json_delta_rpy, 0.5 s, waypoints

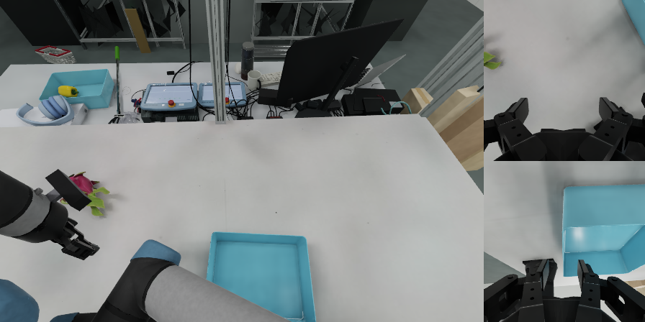R 141 79 154, -2 -74 -67, 99 -10 8, 37. L 328 335 298, -2 -1 -100, -66 -75 2, 85. Camera 191 -10 812, 54 -5 -84, -6 -100 2

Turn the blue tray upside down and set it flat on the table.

{"right": {"position": {"x": -0.3, "y": -32.5, "z": -55.7}, "rotation": {"roll": -0.8, "pitch": -0.4, "yaw": 0.1}}, "left": {"position": {"x": -0.1, "y": 0.0, "z": -0.1}}}
